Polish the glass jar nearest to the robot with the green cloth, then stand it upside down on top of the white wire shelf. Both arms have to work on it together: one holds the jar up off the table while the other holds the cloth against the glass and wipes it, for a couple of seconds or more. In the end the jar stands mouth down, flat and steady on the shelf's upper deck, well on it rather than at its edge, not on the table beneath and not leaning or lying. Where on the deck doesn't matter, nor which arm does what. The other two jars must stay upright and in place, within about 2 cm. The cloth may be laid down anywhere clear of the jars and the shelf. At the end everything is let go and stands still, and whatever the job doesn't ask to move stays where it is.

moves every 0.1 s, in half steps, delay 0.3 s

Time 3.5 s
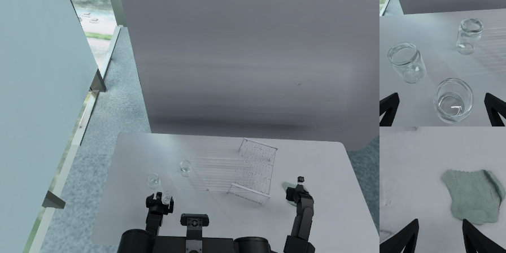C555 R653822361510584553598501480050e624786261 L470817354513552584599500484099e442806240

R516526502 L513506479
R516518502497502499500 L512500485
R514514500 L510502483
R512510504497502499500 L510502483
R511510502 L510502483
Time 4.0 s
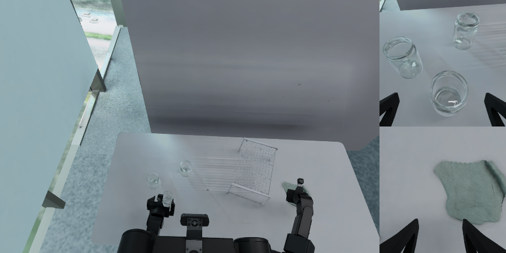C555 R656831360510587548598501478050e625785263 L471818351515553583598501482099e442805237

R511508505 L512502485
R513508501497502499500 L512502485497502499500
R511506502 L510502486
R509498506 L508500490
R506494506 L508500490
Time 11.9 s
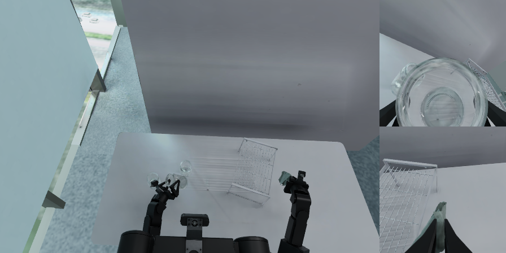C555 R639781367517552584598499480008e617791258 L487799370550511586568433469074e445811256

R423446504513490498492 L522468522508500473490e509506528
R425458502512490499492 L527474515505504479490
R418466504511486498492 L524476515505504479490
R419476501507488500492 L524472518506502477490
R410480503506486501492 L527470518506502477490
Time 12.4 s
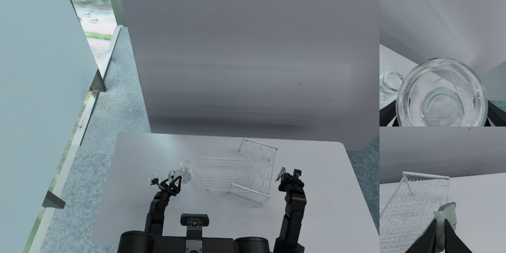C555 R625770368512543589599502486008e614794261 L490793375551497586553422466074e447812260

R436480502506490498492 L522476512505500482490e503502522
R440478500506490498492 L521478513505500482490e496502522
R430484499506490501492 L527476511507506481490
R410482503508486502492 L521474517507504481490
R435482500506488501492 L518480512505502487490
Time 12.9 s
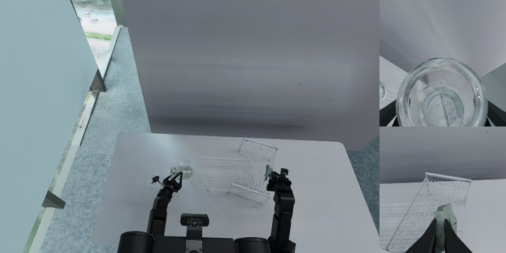C555 R611769368505544590600504493008e610798264 L494788377550485585538416463074e449813264

R440480500507490500492 L522478512505502482490e505502521
R430482499507490500492 L525472512504502478490e506502527
R408484499507486503492 L532468515508504480490
R437482499507490503492e491506516 L519476511506502484490
R441478499508490502492e496502515 L519484511503502486490
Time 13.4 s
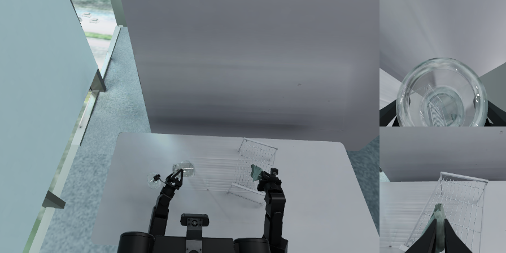C555 R597769369498543590600506500008e606801267 L495785380548476584527412460074e449813268

R430484496504488499492 L523478509504502481490e506500523
R416480496506486501492 L525470512505502479490e504500531
R438478498508490502492 L526476507506506491490
R442482496508490502492 L513486505503502493490
R433484497507490503492 L509490503503502493490
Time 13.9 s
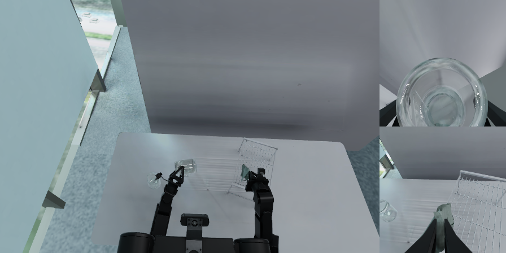C555 R579770370488543590599509509008e600804272 L499780383544465583512411456074e450814272

R411482497506486506492 L512486504503502491490e493498519
R440478497507490503492e487504523 L512484504503500493490e487498521
R445480496507490503492e493502522 L514488500
R436484495507488500492 L507490500
R420482496507486503492 L507490500
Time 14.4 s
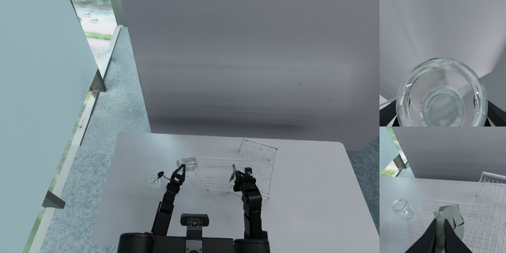C555 R563770370479542589598514516008e592807277 L500779385542462582507411455074e450814275

R442480496505490504492 L507490500
R443482497505492504492 L507490500e486498512
R437484496504492502492 L506492498e485498513
R413488496502486506492e456508532 L504496499
R444486499503492505492e479502526
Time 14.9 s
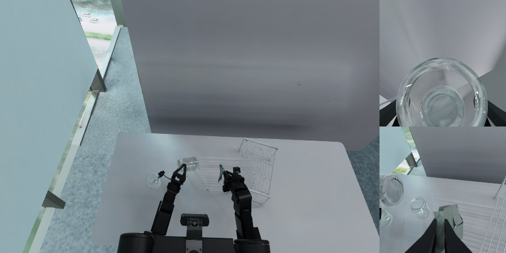C555 R551770370474541587597513522008e586809282 L500778385542462582507411455074e448813277

R448490499501492502492
R438494498498494501492
R415496499496490505492
R442494500498492504492
R453496505498494501492e482496527
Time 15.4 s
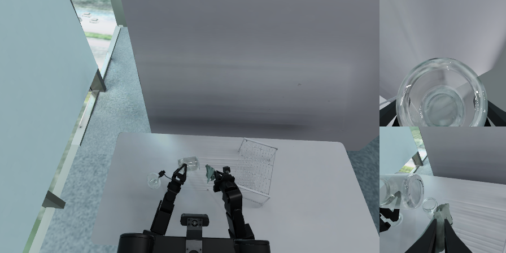C555 R535770370467543584594517529008e578810287 L501778385543462582507411455074e446813278

R454498507498496501492e487494531 Le487498506
R446500505498492501492 Le486498507
R457498505498494501492
R468498507
R475496510e505492525
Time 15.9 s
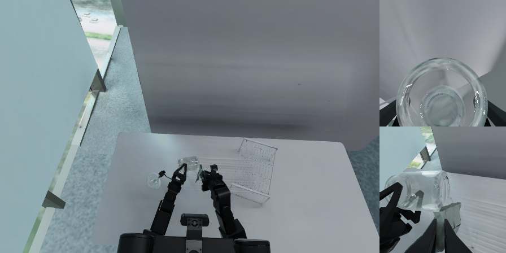C555 R521771371461546580592520533008e570810293 L501778385543461582507411454074e446813278

R480498509501500502492e512492525
R483496507
R494498509
R492498506502498499492
R490498507e516492520
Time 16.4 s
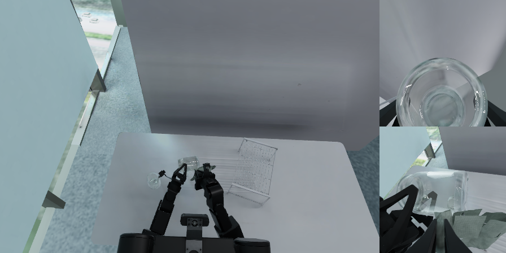C555 R514773373459547578591523534008e567810297 L501778385543461582507411455074e445813279

R490494507e520490525
R495494503
R503494501
R504494499
R504494499
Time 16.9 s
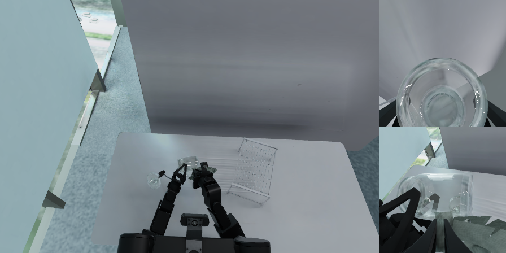C555 R512773374459548578591523534008e568809299 L501778385543462582507411455074e445813279

R504494499
R504494499
R503494501
R503494501
R502496499
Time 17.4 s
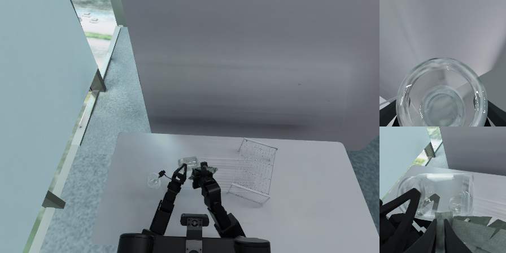C555 R512774374459548578591522535008e569808300 L501778385543462582507411455074e445813279

R500498500
R500498500
hold
R490498499
R477500498
R466500496
R459498496e480496516
R486502500e507494517
R519502507
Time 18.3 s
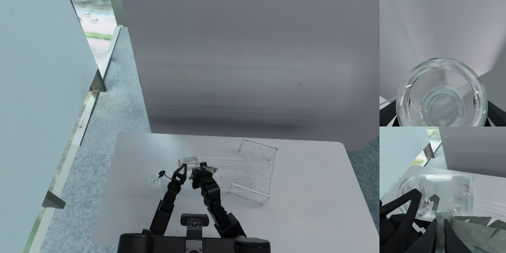C555 R511773374460547579592521534008e569808301 L501778385543462582507411455074e445813279

R541506511
R549504513
R551500511 L499496498
R554500512 L499496498
R518500509 L499496498
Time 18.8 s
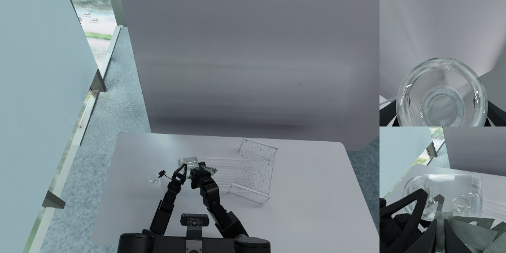C555 R511774374457547577590522537008e572807302 L501779385543462582507411455074e445813279

R483500504e487498513
R457502497e470500516
R443502495
R440502492
R441502491
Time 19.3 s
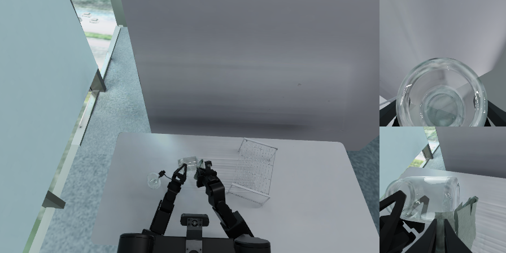C555 R516774376460547579592521534008e577806302 L501779385543462582507411455074e445813279

R476502497
R513502501
R535500505e541492504
R550500510e553490503
R555500514
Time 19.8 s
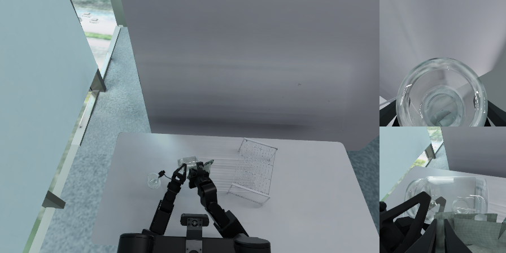C555 R507774374457547577590523536008e572806304 L501779385543462582507411455074e445813279

R551500511
R517500508
R487500502
R462502497
R446502495
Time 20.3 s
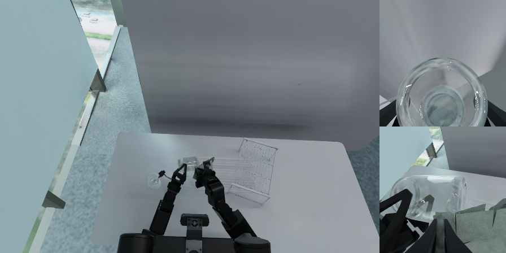C555 R516774376458547578591521536008e579805304 L501779385543462582507411455074e445813279

R440504492 L503502498
R438504491 L506502498
R476504497e491496511 L506502498
R513504501e523492506 L503502498
R538502506 L503502498
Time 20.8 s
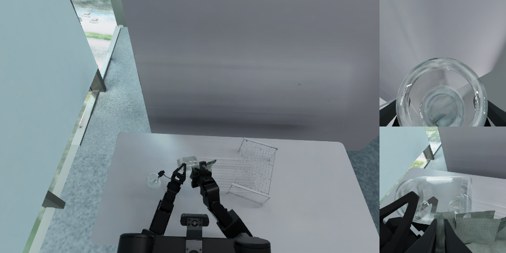C555 R510773375460546579592521534008e574805305 L500778385542461582507411455074e445813279

R548504506
R552502513
R552502513
R523502509
R492502503
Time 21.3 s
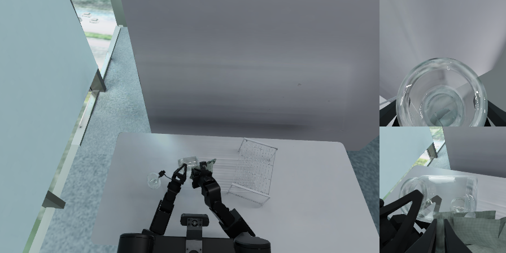C555 R512774375456547577590522538008e578804306 L501778385543462582507411455074e445813279

R467502498
R452504496
R442506493
R438504491e455502516 L502504499
R472506495e488498511 L504504499
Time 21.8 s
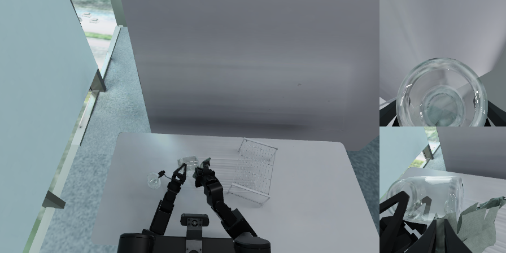C555 R514773376460546579592521534008e579804306 L500778385542461582507411455074e445813279

R508504502 L503504501
R519504504 L502504499
R528502505 L500504500
R529502507 L498504501
R530502509
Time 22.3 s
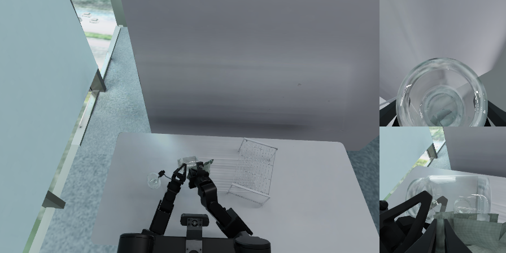C555 R508774374457547578590522537008e575804308 L501778385543462582507411455074e445813279

R528504510
R524504508
R524504508e524492503
R527504508e527492504
R524502508
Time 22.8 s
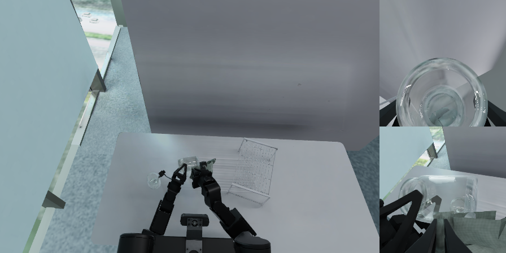C555 R511774375457546577590522537008e579803307 L501778385543462582507411455074e445813279

R514502507
R509502506
R508502504
R506502506
R500500500500500500492
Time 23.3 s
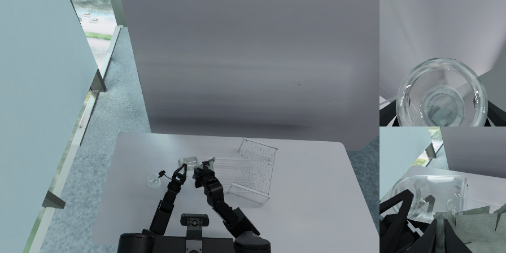C555 R514774375457546578591522537008e583802307 L501778385543462582507411455074e445813279

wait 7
R506496491
R509492482
R517500467499496498492
R521508457499492496492
R523540451494484492492
R518562452492478491492
R519552468494488492492
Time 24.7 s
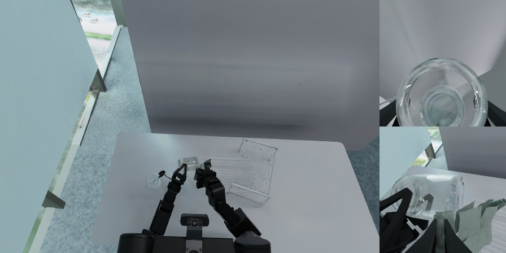C555 R518773372458547577591520538008e587802305 L501778385543462582507411455074e445813279

R515554476494488492492
R504562473493480493492
R515580473489482488492
R519590478489484488492
R512588478491482489492
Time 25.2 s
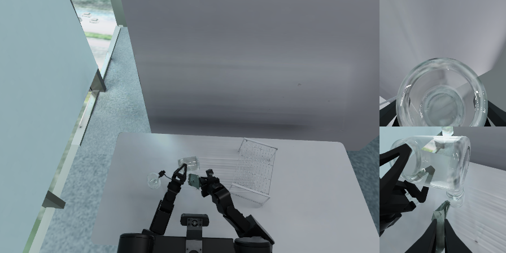C555 R520783365449551569585517551008e599800297 L501778385543462582507411455074e445813279

R512588478488484489492
R510590476488484489492
R503592476489482488492
R504594473488484489492
R503592476487486492492
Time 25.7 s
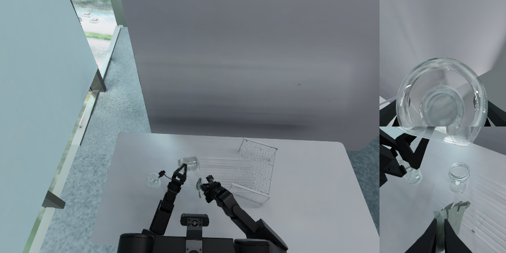C555 R523801362443558558576511564008e611795290 L501778385543462582507411455074e445813279

R504592473488484489492
R504592473488484489492
R503590476489486491492
R504588481491486489492
R504582481491486489492
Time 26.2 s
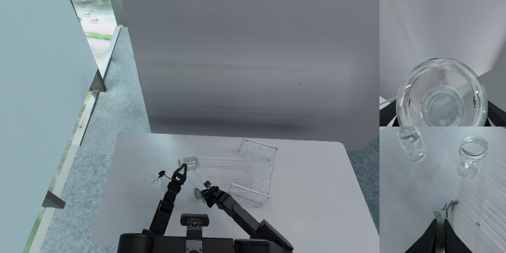C555 R524820358440566546567509574008e614792289 L501778385543462582507411455074e445813279

R505558487494492492492
R507542496498494494492e496504501
R502538492497490495492
R502542492497494495492
R498534494497494495492
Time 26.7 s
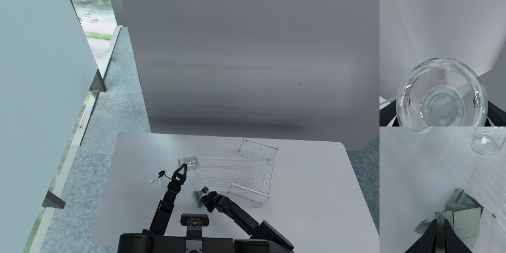C555 R524834355440571537560510579008e615792290 L501778385543462582507411455074e445813279

R496530491497494495492
R496526493498496497492
R496528491496496498492
R494528492495496496492
R496528493497496495492
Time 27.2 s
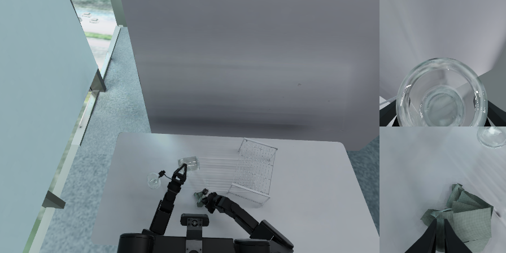C555 R525840355440572534557509582008e614792291 L501778385543462582507411455074e445813279

R494524492498496497492
R494518492496496498525
R496514493496498498525
R494510494499498498519
R492510496
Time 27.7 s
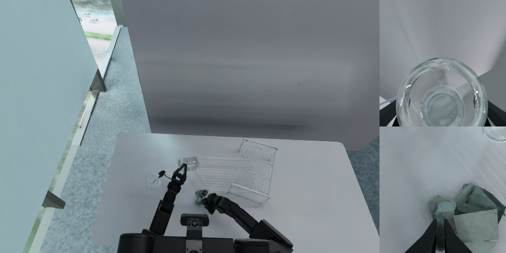C555 R525844354440573532555509583010e614792292 L501778385543462582507411455074e445813279

R491504494
R488504493
R491502497
R492500498
hold
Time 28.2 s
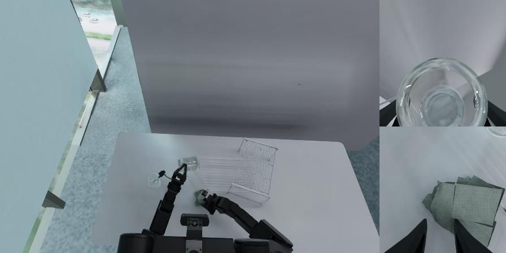C555 R526846353441574531554509584031e614792292 L501778385543462582507411455074e445813279

hold
hold
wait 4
R503488501498502504522
R504476502496504508522
R508448504493508514527
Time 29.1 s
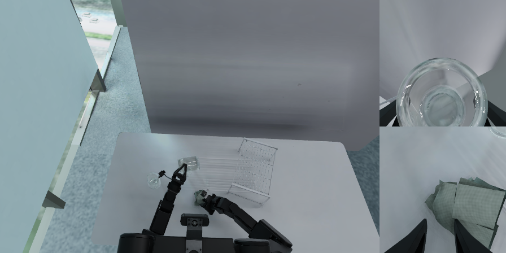C555 R525846353440574530554509584031e614792292 L501778385543462582507411455073e445813279

R516426509492512517517
R519410511491514523514
R522412507488516525507
R516426509488518525509
R508438502486516526507
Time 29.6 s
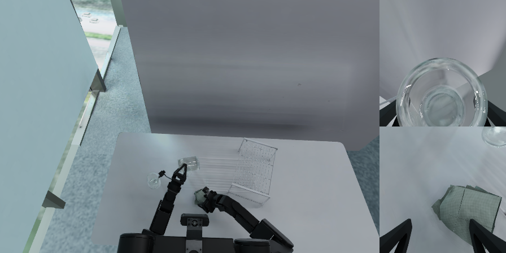C555 R524833355433568529557524578069e615791291 L501778385543462582507411455073e445813279

R505452497483516526509
R503454501485516527507
R500454500483516528509
R498454501483516528507e486518468
R493452500486516529509e480524470
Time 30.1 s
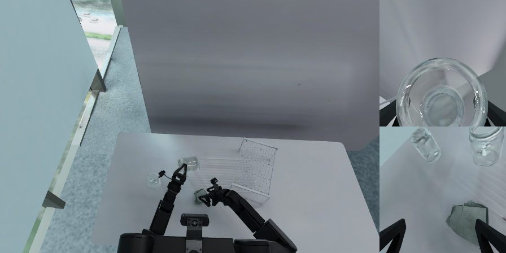C555 R526819358424556532560545566082e617790288 L501778385543462582507411455073e445813279

R489450502485518532507
R494450502484516530508
R495448503484516530505
R495450503487516531500
R495452503487516531500
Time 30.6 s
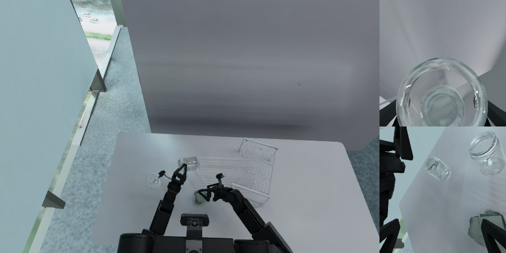C555 R525806362416540537554570546096e613794283 L501778385543462582507411455073e445813279

R497458507484516530500
R499458510484516530500
R501460512484516530500
R502462513486516529500
R502462513484518530500
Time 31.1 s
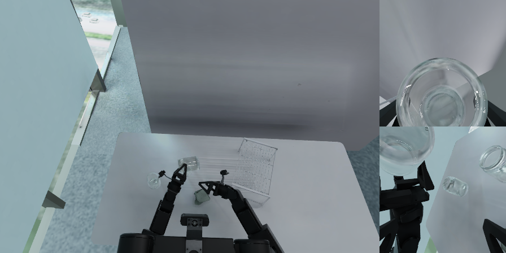C555 R524795366414524546539588528098e607799281 L501778385543462582507411455073e445813279

R503462512484518530500e449528481
R502460511487516531500
R502460513485516532500
R504464514484516530500
R506460516487518531500
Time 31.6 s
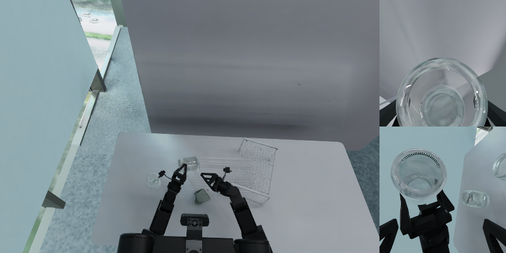C555 R523785372418509556518598511098e596805280 L501778385543462582507411455073e445813279

R504470507493510519500
R502484496500502507500
R507496496
R508498494
R508500494
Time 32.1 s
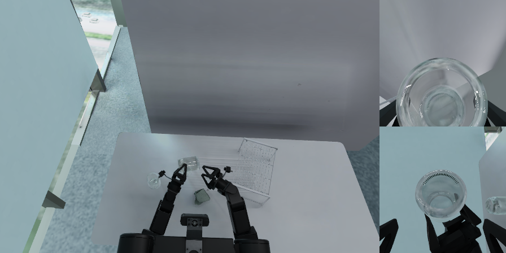C555 R523779375423500564500600500098e586809280 L501778385543462582507411455073e445813279

R508498494
R505498497
R502500496
R503504498
R503504498
R503504498
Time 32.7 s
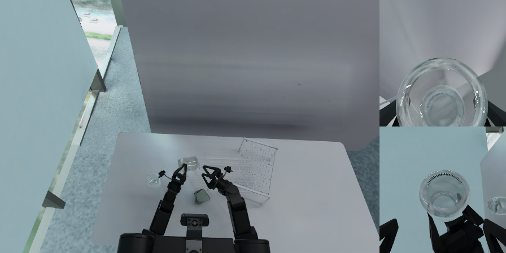C555 R523778375423499564499600500098e586809279 L501778385543462582507411455073e445813279

R502504499
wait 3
R493502507
R485502513
R467500530
R456498539
R458492538
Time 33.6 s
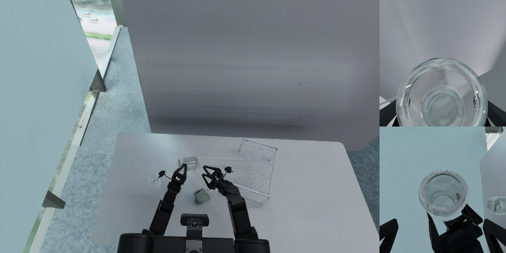C555 R524778375424500565500600500098e586809280 L501778385543462582507411455073e445813279

R466494532
R471500529501500497500
R468496528
R470490523
R476492521
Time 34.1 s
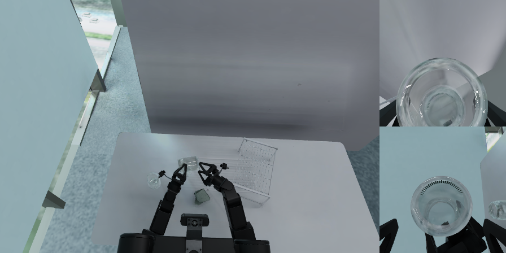C555 R518780382424501565501600499098e582809286 L501778385543462582507411455073e445813279

R477494520
R477492520
R476492518
R476494518
R481492515
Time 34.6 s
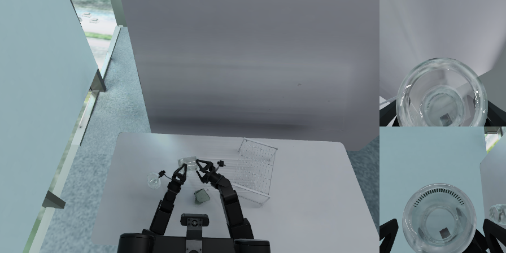C555 R515779385424501565501600499098e580809289 L501778385543462582507411455073e445813279

R485490510
R488490508
R488490508
R488490508503498501460
R488490508503498501460
